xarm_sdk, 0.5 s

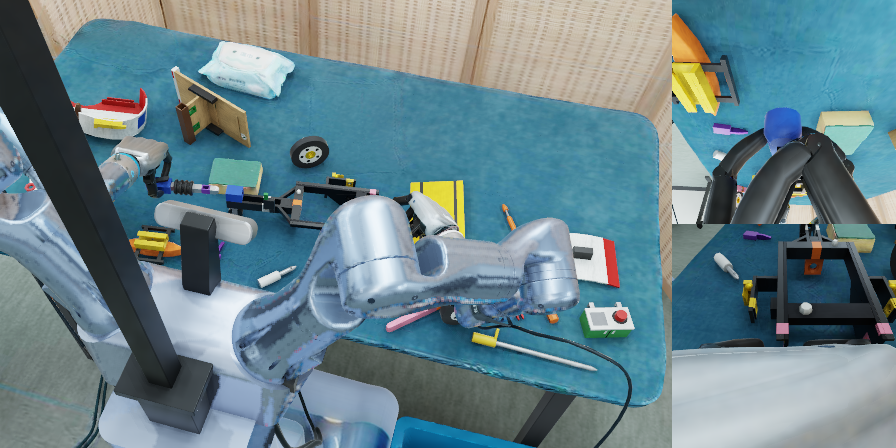R 380 -177 54, -16 88 -45, 98 18 1, 31, tips -8 96 115, -25 120 141, -25 80 84, -39 82 69, -57 80 62. L 341 247 78, 7 -46 -88, 98 17 -1, 23, tips 25 94 113, 55 113 139, 46 80 85, 53 84 62, 67 80 48. Camera -353 -277 1058, 57 15 -80, 27 -96 1
right.set_servo_cartesian([380.1, -177.2, 54.2, 179.0, -63.3, 101.4])
right.set_gripper_position(249)
right.move_thumb(-8.0, 96.4, 115.5)
right.move_index(-24.9, 120.3, 141.1)
right.move_middle(-24.6, 80.5, 83.6)
right.move_ring(-39.2, 82.0, 69.1)
right.move_little(-56.7, 80.0, 61.6)
left.set_servo_cartesian([341.4, 247.1, 78.5, -179.5, 28.0, 100.2])
left.set_gripper_position(192)
left.move_thumb(25.2, 94.1, 112.5)
left.move_index(55.4, 113.2, 138.6)
left.move_middle(46.2, 79.9, 84.7)
left.move_ring(53.1, 84.2, 61.8)
left.move_little(66.8, 80.2, 48.3)

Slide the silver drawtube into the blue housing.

right.set_servo_cartesian([375.6, -154.8, 42.6, 178.9, -63.2, 102.0])
right.set_gripper_position(229)
right.move_thumb(-8.2, 96.0, 116.1)
right.move_index(-24.9, 120.4, 141.1)
left.set_gripper_position(0)
left.move_thumb(25.4, 94.0, 112.8)
left.move_index(55.3, 112.7, 138.4)
